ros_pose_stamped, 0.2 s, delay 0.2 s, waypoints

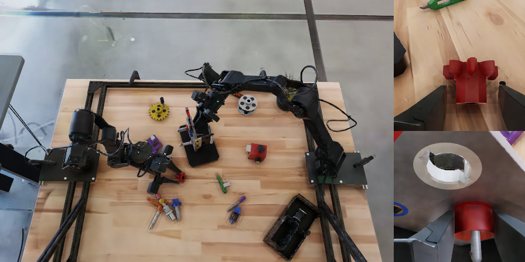R 145 29 87, -64 63 -44, 69 23 -68, 26. L -37 92 12, -25 -86 -44, -96 28 0, 35. Camera -300 14 1030, 41 1 -91, 1 -100 0
right_pose: {position: {x: 0.1452, y: 0.0285, z: 0.0874}, orientation: {x: -0.619, y: -0.580, z: 0.024, w: 0.528}}
right_gripper: {position: 0.0258}
left_pose: {position: {x: -0.0365, y: 0.0921, z: 0.0121}, orientation: {x: 0.510, y: -0.679, z: 0.317, w: 0.423}}
left_gripper: {position: 0.0355}

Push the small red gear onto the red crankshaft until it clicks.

right_pose: {position: {x: 0.1451, y: 0.0261, z: 0.0883}, orientation: {x: -0.617, y: -0.582, z: 0.025, w: 0.529}}
right_gripper: {position: 0.0000}
left_pose: {position: {x: -0.0365, y: 0.0901, z: 0.0121}, orientation: {x: 0.511, y: -0.678, z: 0.318, w: 0.422}}
left_gripper: {position: 0.0000}
